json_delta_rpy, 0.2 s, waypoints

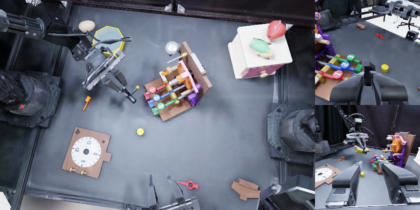R -188 -23 152, 90 42 13, 41 -91 9, 35. L 42 111 114, -55 -76 -35, -81 59 -1, 5. Camera -128 -18 718, 23 4 -97, 13 -99 -1

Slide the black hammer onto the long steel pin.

{"right": {"position": {"x": 0.0, "y": -0.1, "z": 0.0}, "rotation": {"roll": 0.1, "pitch": 0.1, "yaw": 0.0}, "grip": 0.50}, "left": {"position": {"x": -29.6, "y": -0.2, "z": 13.4}, "rotation": {"roll": -6.2, "pitch": 0.3, "yaw": -2.4}, "grip": 0.00}}
